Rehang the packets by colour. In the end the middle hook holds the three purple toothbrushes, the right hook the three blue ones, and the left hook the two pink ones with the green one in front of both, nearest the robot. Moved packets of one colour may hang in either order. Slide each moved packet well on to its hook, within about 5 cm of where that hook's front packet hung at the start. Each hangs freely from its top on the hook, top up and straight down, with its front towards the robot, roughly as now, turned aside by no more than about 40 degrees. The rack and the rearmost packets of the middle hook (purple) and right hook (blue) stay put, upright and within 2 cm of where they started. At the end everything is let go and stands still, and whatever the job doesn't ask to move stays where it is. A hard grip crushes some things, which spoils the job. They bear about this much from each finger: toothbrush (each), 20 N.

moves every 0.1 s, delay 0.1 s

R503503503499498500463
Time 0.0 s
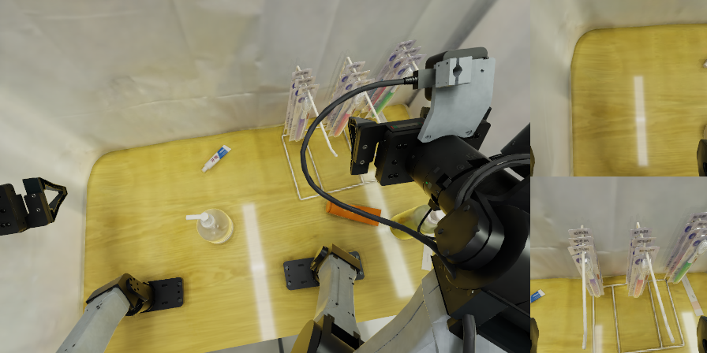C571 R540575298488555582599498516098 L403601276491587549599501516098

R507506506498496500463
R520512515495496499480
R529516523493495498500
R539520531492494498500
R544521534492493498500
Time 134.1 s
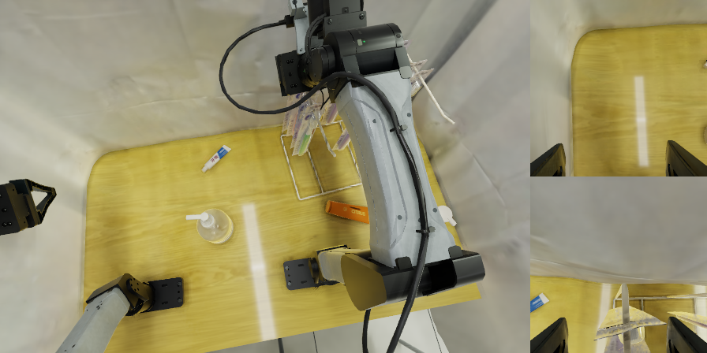C571 R515604341483579559596500527061 L403601277490587549599502516061

R501498502
R501499501
hold
hold
hold
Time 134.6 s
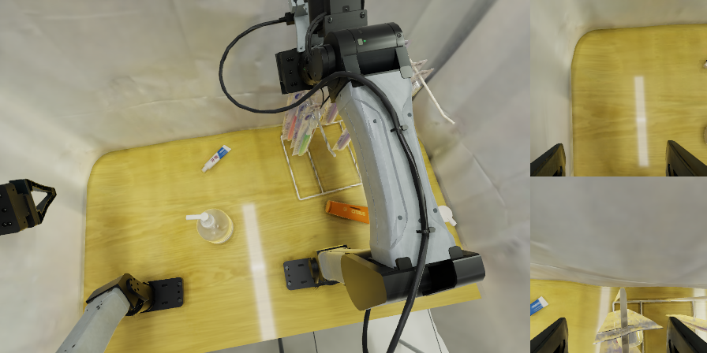C571 R515603342484578560596499527061 L403601277490587549599502516061

hold
hold
hold
hold
hold
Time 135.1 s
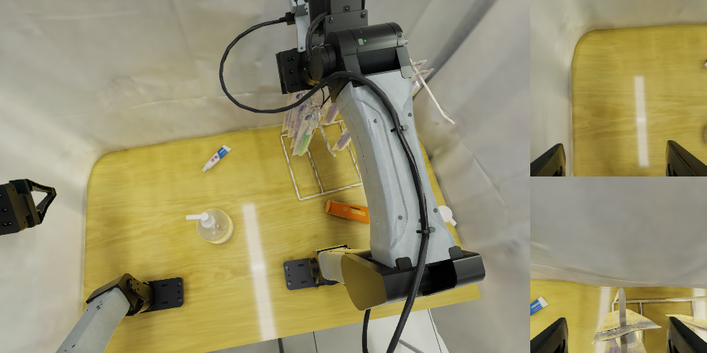C571 R516603342484578560596499527061 L403601277490587549599502516061

hold
R500500500499500500476
R500500500499500500476
R500500500500500500487
R499501498
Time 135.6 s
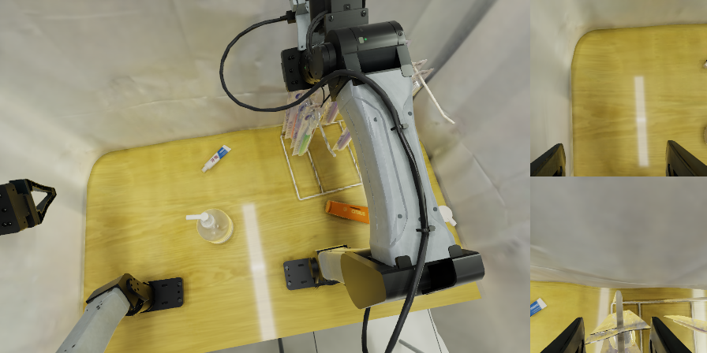C571 R516603342484578560596499526041 L403601277490587549599502516061

R499501498
R499501498
R500498499500500500507
R502494500501500500500
R502494500
R501494500
R501496500
R501497500
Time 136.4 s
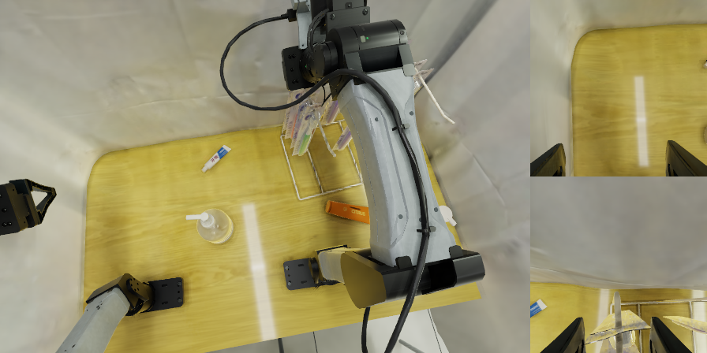C571 R516602343484578561597499526041 L403601277490587549599502516061

R501497500
R501497500
R501498500
hold
hold
hold
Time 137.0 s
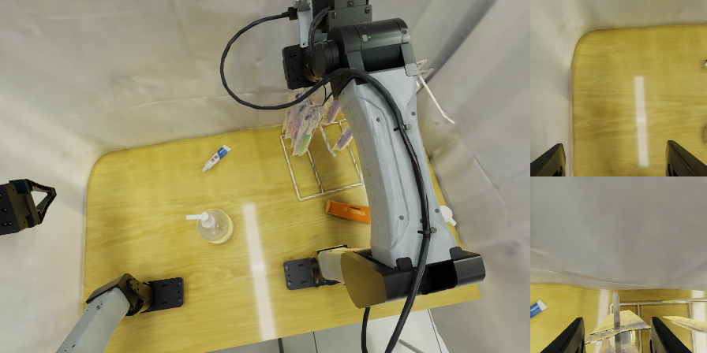C571 R516601342484577561597499526041 L403601277490587549599502516061

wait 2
R503500501500501500500
R507500502500502500500
R511500502500503500500
R513500503500504500500
R513502501
R513503499498502500500
R516499498497495501500
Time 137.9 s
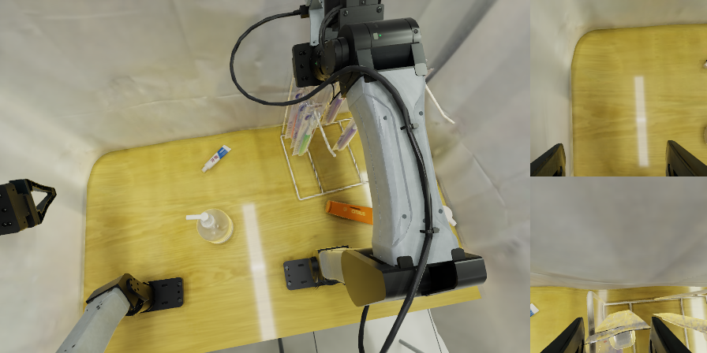C571 R522602343488578562598499521041 L403601277490587549599502516061

R517496497495489501500
R517494488497490502500
R512497477497492501500
R507502455497493501500
R506501439497493502500
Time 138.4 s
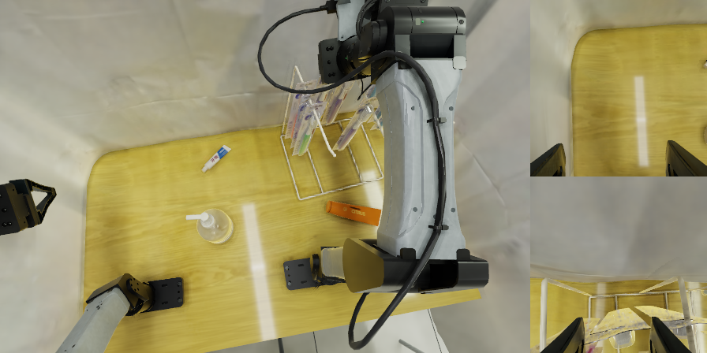C571 R531600341486579559597500524041 L403601277490587549599502516061

R508500426498493502500
R508499423498493502500
R506507423498492502500
R504514425497491503500
R500518428497490504500
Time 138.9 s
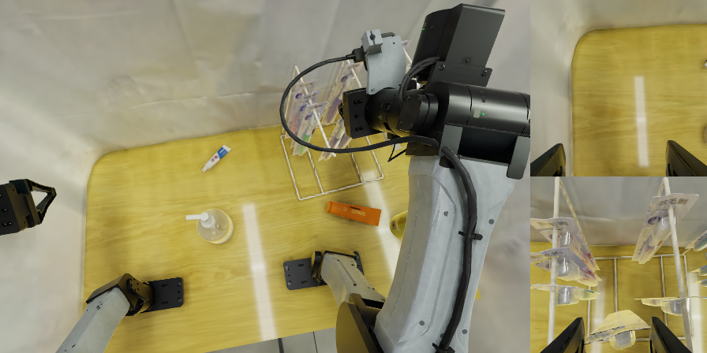C571 R538598314485579560597500525041 L403601277490587549599502516061

R496517432498489504500
R509510455502489502500
R523504476505490500500
R538504499503492501500
R545504513502492503500
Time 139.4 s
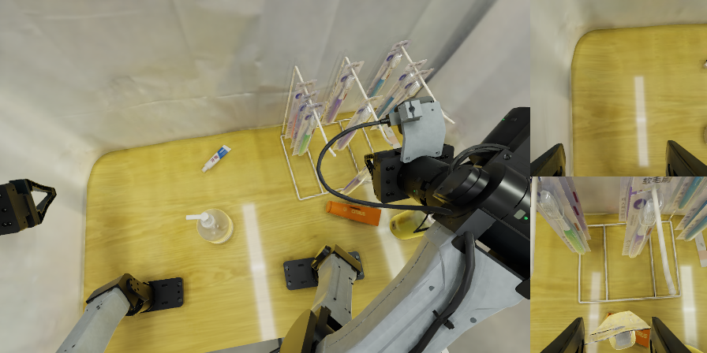C571 R550600294488578562598497522041 L403601277490587549599502516061

R548503520502494503500
R547501520503497503500
R533495532503500501500
R520488545504502498500
R499484560505505499500
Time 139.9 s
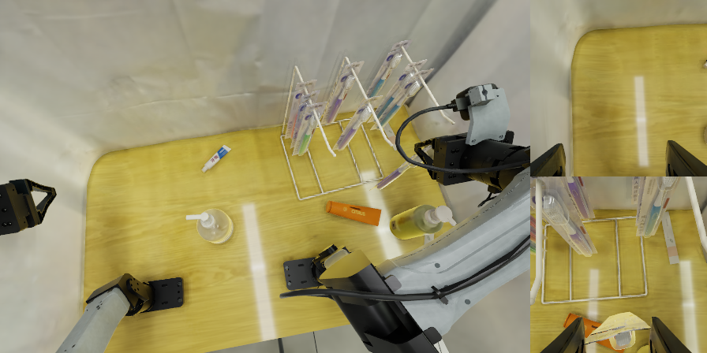C571 R572602302487579560598500522041 L403601277490587549599502516061

R488483566505509500500
R483486564505512502500
R486488560506515503500
R490499548503513503500
R492508539500509503500
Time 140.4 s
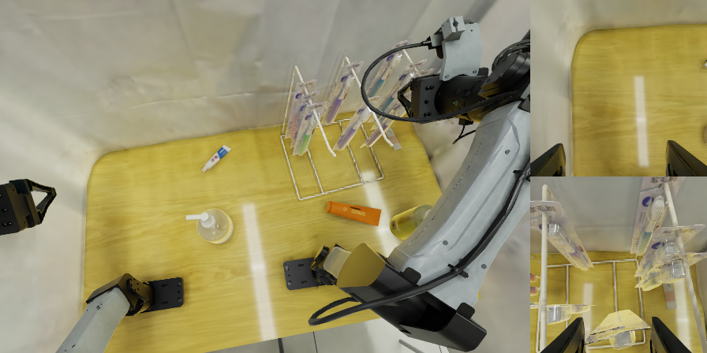C571 R565598326489576564598497520041 L403601277490587549599502516061

R485510529498504503500
R475510523497501502500
R474506516497500501500
R478502511
R490501507
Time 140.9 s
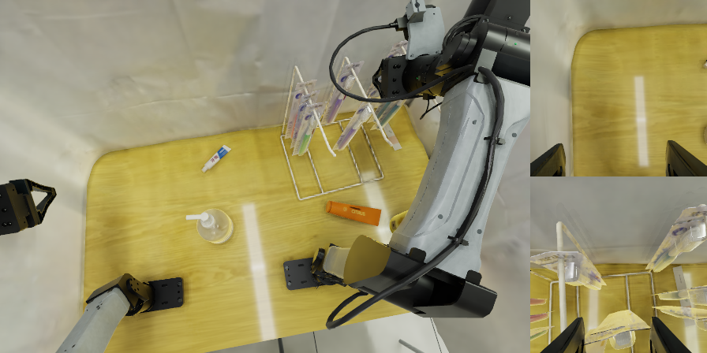C571 R556601336488578561598500520041 L403601277490587549599502516061

R497500505
R500500504
R499500504
R498499504
R498499504
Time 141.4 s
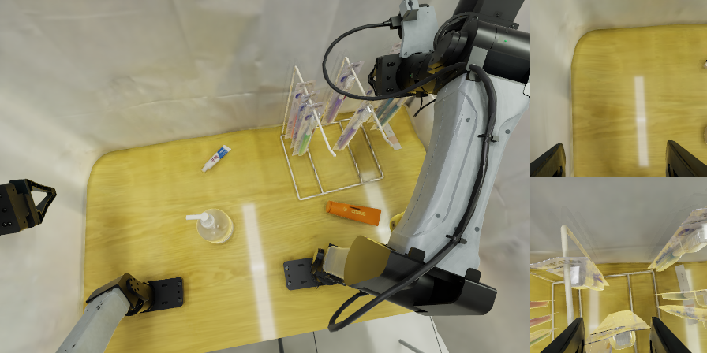C571 R555602337490579560598500517041 L403601277490587549599502516061

R498500503
R499500502
hold
hold
hold
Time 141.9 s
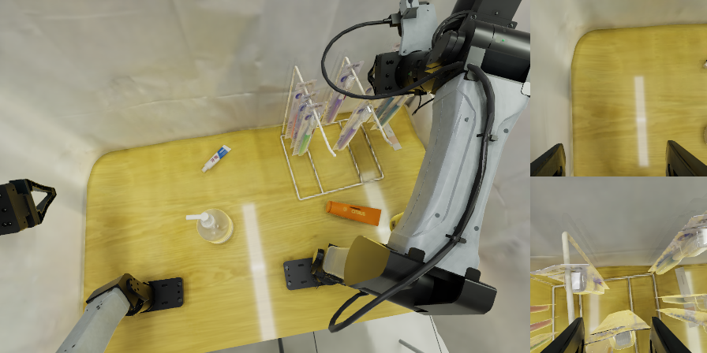C571 R555601338490578561599500517041 L403601277490587549599502516061

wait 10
R493502501499498500500
R487502502499496500500
R481502503499494500500
R480502502499493500500
R482501502500494500500
